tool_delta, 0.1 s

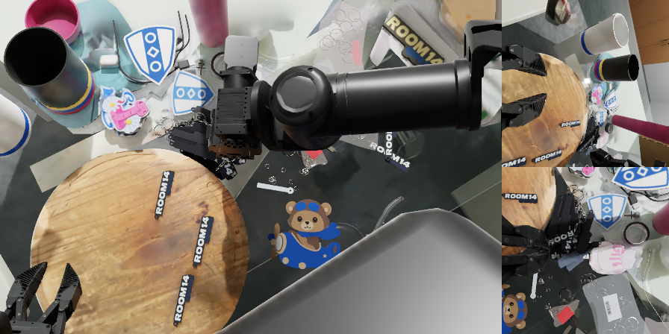R -26 919 194, -4 100 -2, 100 4 -7, 1. L -298 848 -2, 4 67 74, 100 0 -6, 32. Camera 972, 0 98 18, 100 0 0

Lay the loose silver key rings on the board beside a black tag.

R470463496502500472499 L500500500500500500502
